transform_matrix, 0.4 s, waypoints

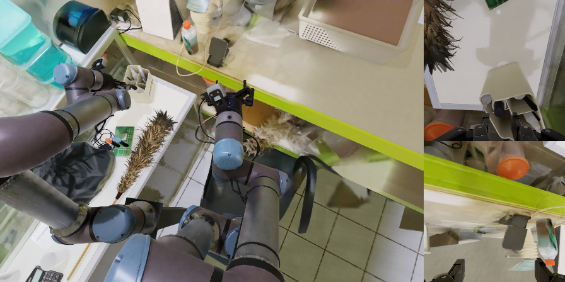R 509 -102 439, 93 9 -34, -10 99 0, 87. L 581 404 213, 43 -18 -89, 33 94 -4, 31. Camera 106 -146 1077, 28 11 -95, 15 -99 -7
right matrix: -0.343 -0.101 0.934 0.509 -0.038 0.995 0.094 -0.102 -0.939 -0.003 -0.345 0.439; gripper: 0.087
left matrix: -0.841 0.333 0.427 0.581 0.279 0.942 -0.185 0.404 -0.464 -0.036 -0.885 0.213; gripper: 0.031

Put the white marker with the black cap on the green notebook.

right matrix: -0.344 -0.101 0.933 0.509 -0.038 0.995 0.093 -0.102 -0.938 -0.004 -0.346 0.439; gripper: 0.088
left matrix: -0.840 0.331 0.429 0.604 0.278 0.943 -0.183 0.395 -0.465 -0.034 -0.885 0.169; gripper: 0.030
